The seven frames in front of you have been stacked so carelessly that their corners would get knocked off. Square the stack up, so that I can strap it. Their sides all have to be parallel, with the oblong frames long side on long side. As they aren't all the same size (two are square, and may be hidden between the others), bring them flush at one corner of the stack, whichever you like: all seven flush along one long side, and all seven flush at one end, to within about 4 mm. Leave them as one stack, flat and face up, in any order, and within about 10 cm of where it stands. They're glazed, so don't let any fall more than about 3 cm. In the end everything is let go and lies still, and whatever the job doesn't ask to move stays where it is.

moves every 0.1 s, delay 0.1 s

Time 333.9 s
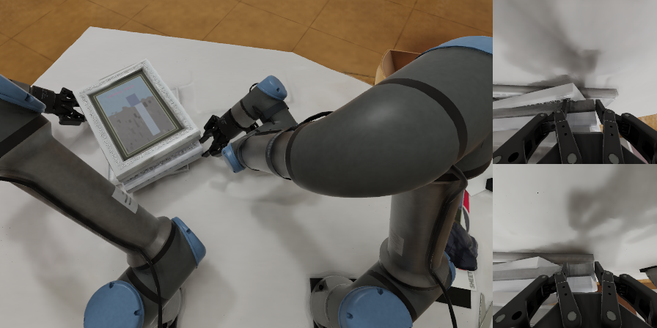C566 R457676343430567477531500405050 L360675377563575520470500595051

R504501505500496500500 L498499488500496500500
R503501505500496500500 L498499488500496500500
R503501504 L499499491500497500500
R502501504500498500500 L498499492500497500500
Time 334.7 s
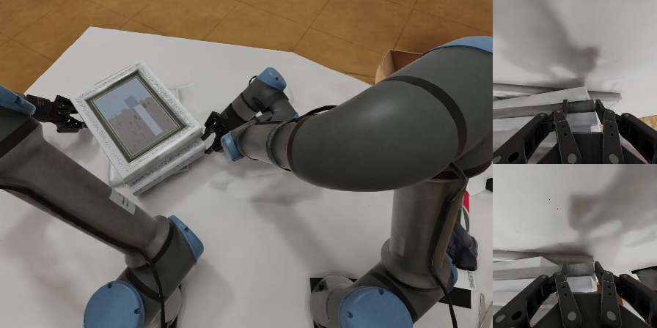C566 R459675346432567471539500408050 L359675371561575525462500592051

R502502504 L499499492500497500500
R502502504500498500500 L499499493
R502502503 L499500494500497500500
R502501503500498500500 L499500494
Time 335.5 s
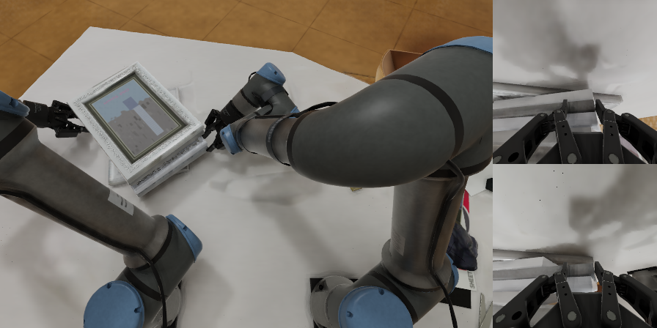C566 R460676347433567467544500410050 L358675367560575529457500590051

R501501502500499499500 L500499497
R501501502 L500499496499499500500
R501501502 L500499496
R501501502500499500500 L500499496500498500500
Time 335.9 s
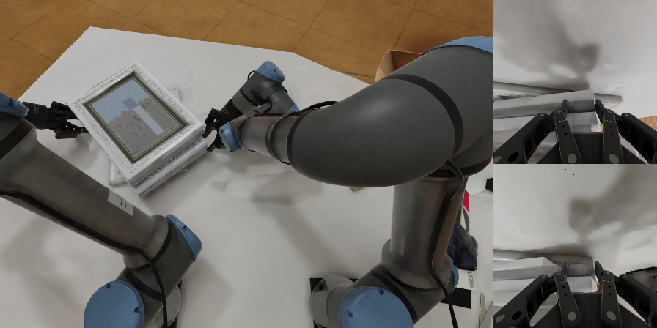C566 R460676348434567466545500411050 L358675366559575529456500590051

R501501502 L500500496
R501501502 L500500496
R501501502 L500499497
R501501502500499500500 L500499496499499500500
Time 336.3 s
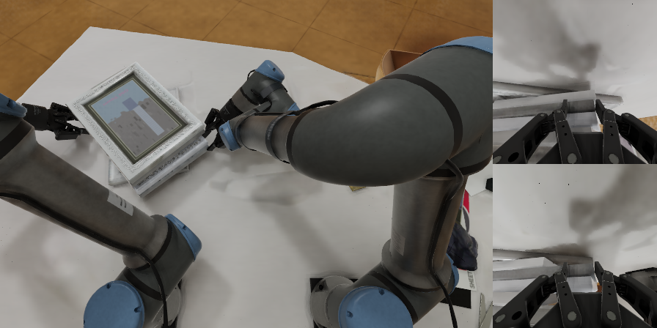C566 R460676348434567466546500411050 L358675365559575530455500589051

R501501502 L500499496
R501501502 L500499496
R501501502500499500500 L500500496500499500500
R501501502 L500500497
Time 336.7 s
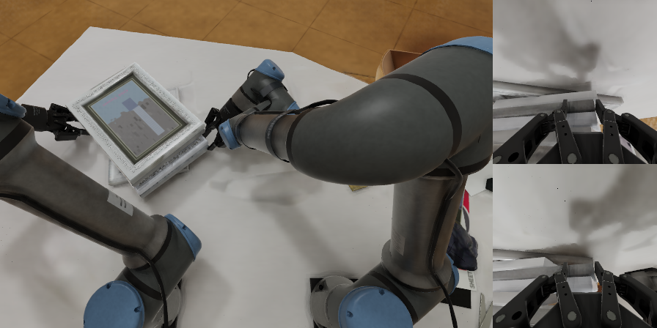C566 R460676349435567465547500412050 L358675365559575530454500589051

L500500498
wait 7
R500501500 L500499500
R500501499 L500499502
R499501499500502500500 L500499504500501500500
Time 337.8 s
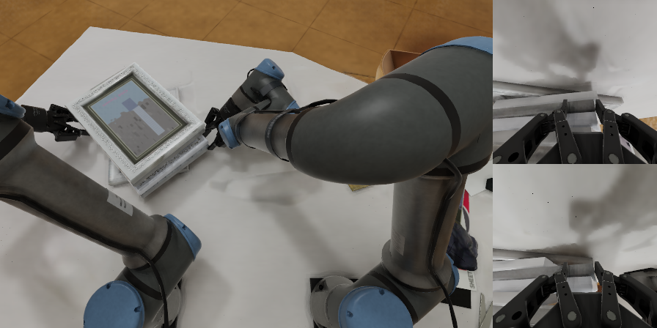C566 R460676349435567465548500412050 L358675364559575531454500589051

R499501498 L500500505500502500500
R499501498 L500500504
R499500498500501500500 L501500504
R499500498 L501500505500501500500
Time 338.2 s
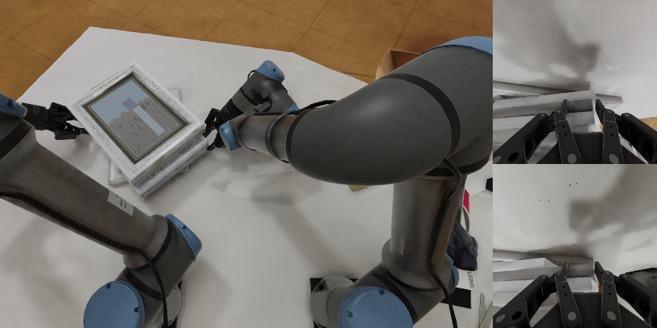C566 R460676348434567466546500411050 L358675366559575529455500589051

R498500497500502500500 L501500505500502500500
R498499498 L501500504
R498499498 L501500503
R499499498 L501500503
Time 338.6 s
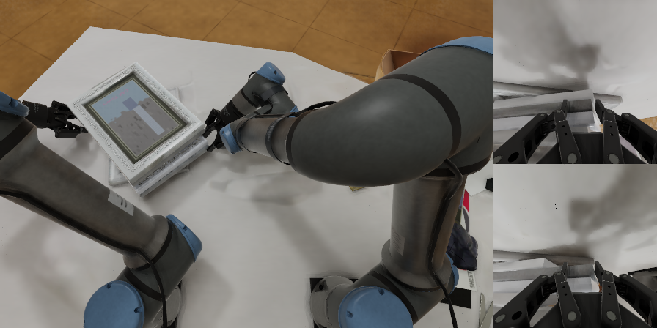C566 R460676348433567468544500410050 L358675367559575528457500590051

R498499498500501500500 L501500504500501500500
R498499498 L501500504
R498499498 L501500503
R499499498 L501500503500501500500
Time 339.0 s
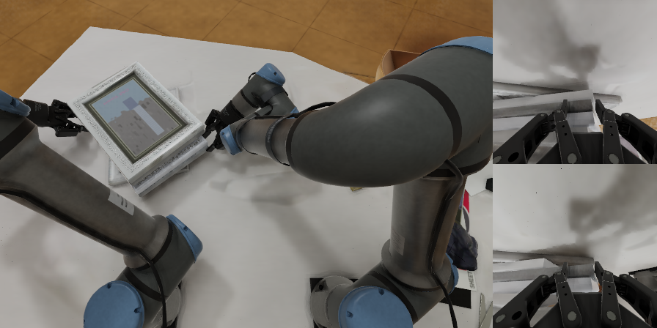C566 R460676348433567468543500410050 L358675368560575528458500591051

R498499498500501500500 L501500503
R498499498 L501500503501502500500
R498499498 L501500503
R498499498 L501499503
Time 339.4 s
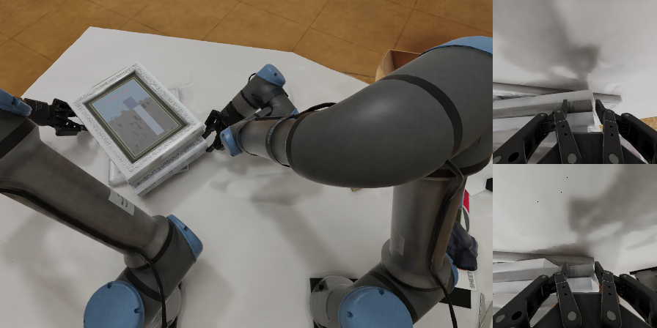C566 R460676347433567469542499409050 L358675369560575527459500591051

R498499498500501501500 L500499504
R498499498 L500499503500501499500
R498499498 L500500504
R499500498 L501500503
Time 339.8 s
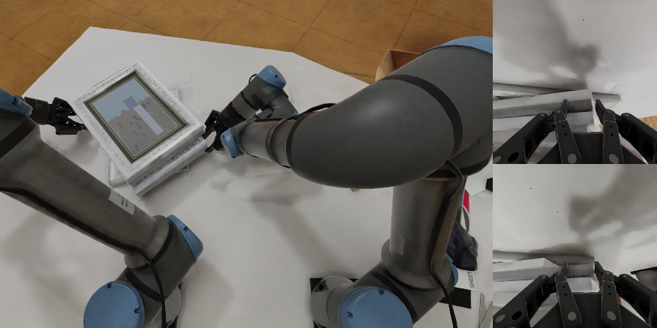C566 R459676347432567470540500409050 L358675370561575526460500592051

R499500498
R499500498
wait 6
R501500498 L498500501
R504500498 L496500501
R508500499 L493500500500499500500
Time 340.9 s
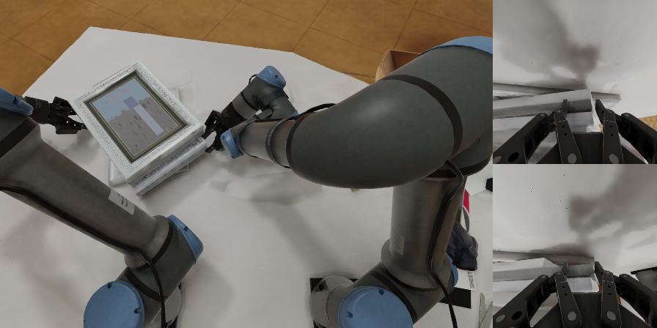C566 R459676347432567470541500409050 L358675370561575526460500592051

R512500501 L492501499500497501500
R511502505500499499500 L492502496499496501500
R509503508 L494504494499495501500
R503504513501498499500 L496503492500495500500
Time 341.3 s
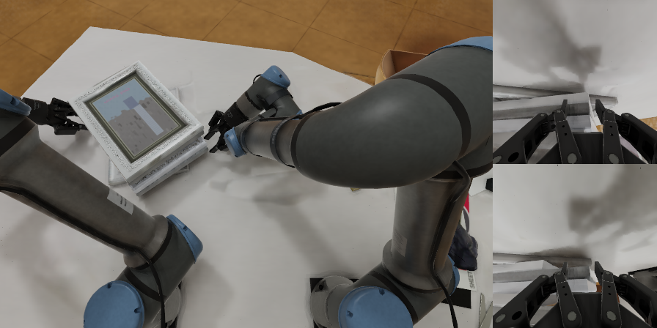C566 R463676347433567469541500409050 L356676370560575528458501591051

R500506514 L498504492500495500500
R496507515500498499500 L499503492500495500500
R498505510 L499502494500497501500
R497505509 L500501495500497501500
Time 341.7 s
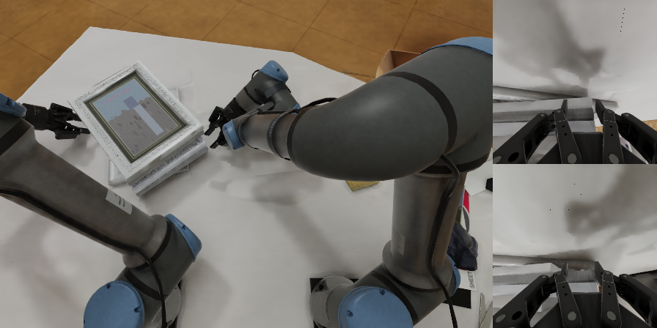C566 R462678352434568468543500410050 L356678367558575531452501588051

R495505510500499500500 L500501495500497501500
R493506513500498500500 L501502494500496500500
R492505513 L501502494501496500500
R492505513500498499500 L501502494500496501500
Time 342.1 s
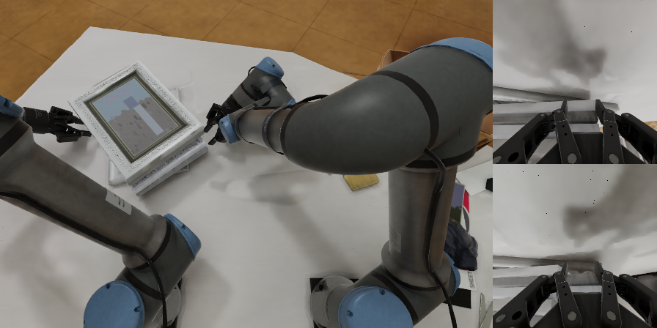C566 R460679356434568467545500411050 L356679365557576533449501586051

R494505510 L500501495500497501500
R494505508 L501501496500497501500
R492505508500498499500 L502502496
R489505510 L502502496500497500500
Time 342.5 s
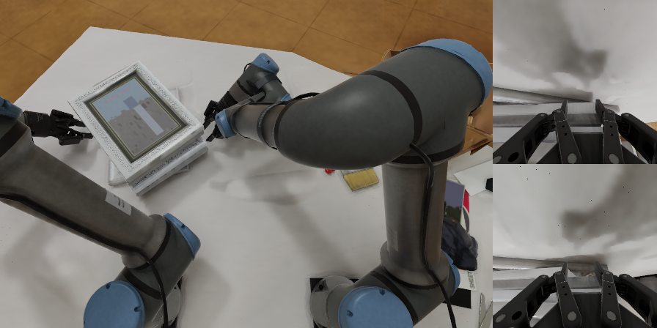C566 R457680360435568467546500411050 L357680364555576535446500584051

R488505511 L502502496500497500500
R489505510500498500500 L502501496500496500500
R488504509 L503501497500497501500
R488504508500498499500 L502501498500497501500
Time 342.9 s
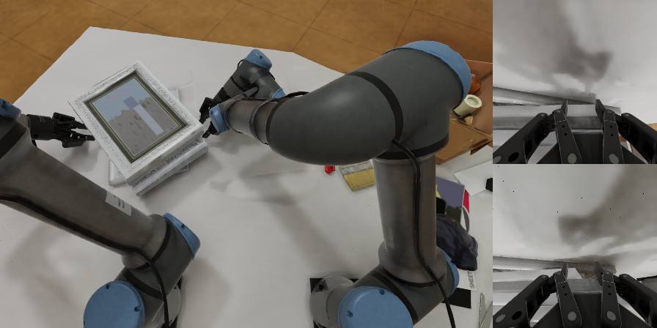C566 R453681364436569465548500412050 L358681362554576536443501582051

R487504507500498499500 L503501498500497501500
R489504506 L503500498
R488504504 L504500500500497500500
R487503504500498499500 L505500502500496500500
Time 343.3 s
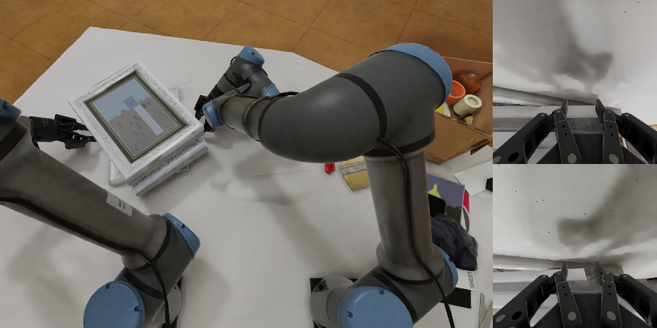C566 R449682367437569464550500413050 L360682362552577538441500581051

R490502502 L504499502500497500500
R493502501 L503498502
R495502500 L502498502
R494502500 L503499503
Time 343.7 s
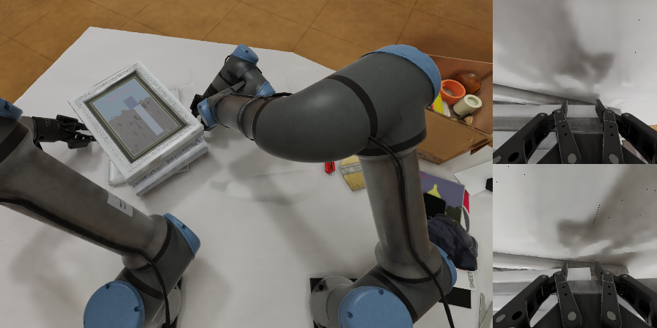C566 R445683368438570463551500414050 L361682362551576539439501579051

R495501500 L502498503
R496501499500501500500 L502498504
R496501499 L502498505500501501500
R498501498499502500500 L501498506500502501500
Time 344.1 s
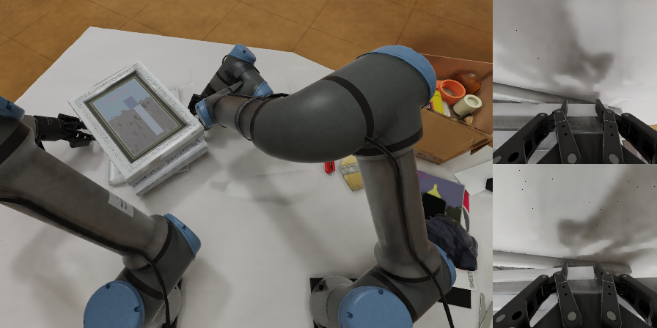C566 R444682368438570464551500414050 L362682363551577539439501579051

R499501498499503500500 L501499507501503500500
R499501497500504500500 L500500508501504499500
R499500496500504500500 L501500509500504500500
R499499496500504500500 L501499510500504500500
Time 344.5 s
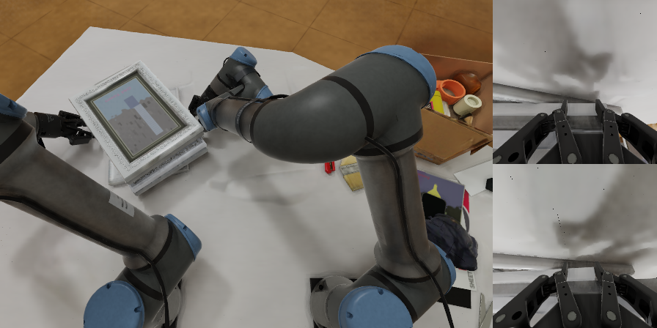C566 R443683368437570466547500412050 L362681366552577537442500581051

R499499495500504500500 L501499510500504500500
R498499495500504500500 L501500511500505500500
R498499494500505500500 L501500512500506500500
R497499494500506500500 L501500513500507500500
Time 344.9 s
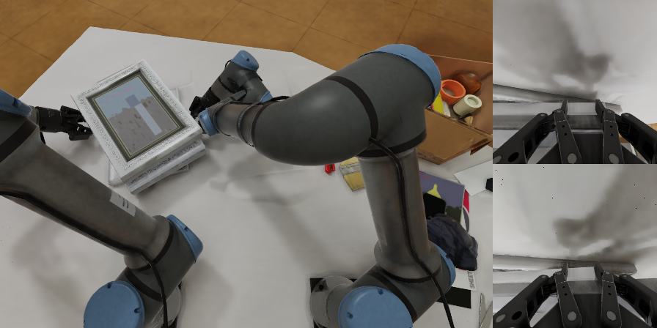C566 R443683367435570470542500409050 L362681369554577534446500584051

R497499493500506500500 L502500515500507499500
R496499493500506500500 L502500516500507500500
R496499493500506500500 L503500516500507500500
R496499495500504500500 L502500510500505500500
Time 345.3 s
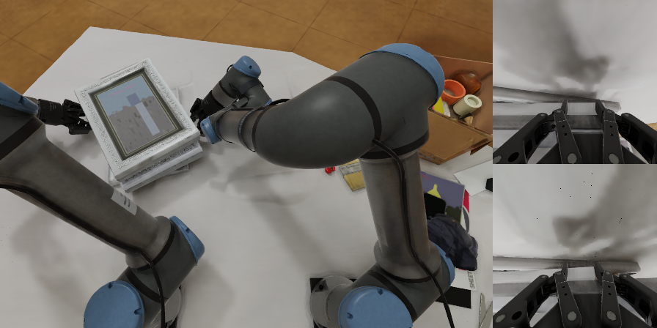C566 R443683365433570476534500406050 L362681375557577529454500589051

R496499495500504500500 L503500510500505499500
R500500500500500500500 L500500500500500500500
L500500500
L500500493500497500500
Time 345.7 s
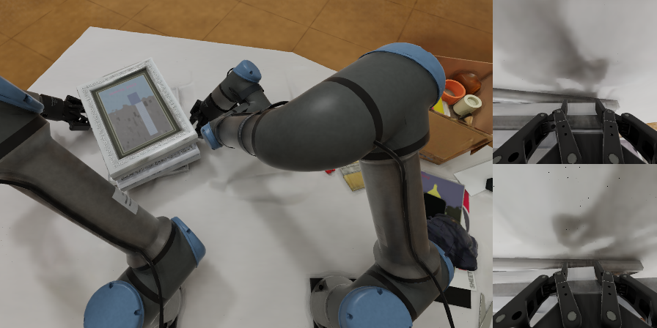C566 R443683364432570478530500405050 L362682376558577527457501590051

R501500500 L498497502
hold
hold
hold
